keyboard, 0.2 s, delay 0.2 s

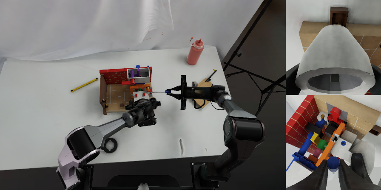R 128 778 381, -85 45 26, 1 51 -86, 14. L -10 820 335, -7 87 49, -99 -1 -13, 78. Camera 940, -1 91 42, 100 1 0

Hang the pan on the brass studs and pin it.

R> d2 f10 w4 l2 x14 L> x41
